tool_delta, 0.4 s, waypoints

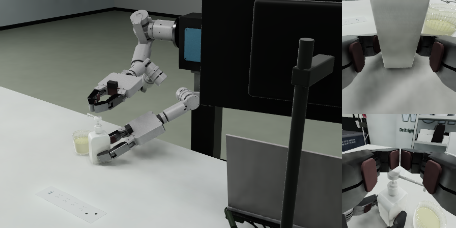R -304 639 1675, -41 16 -90, -91 0 42, 14. L -296 833 1676, -87 38 -32, -35 1 94, 60. Base. Camera 867, 0 37 93, 100 0 0

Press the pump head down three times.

R500500500500500500499 L503511507500500500499 B500500500
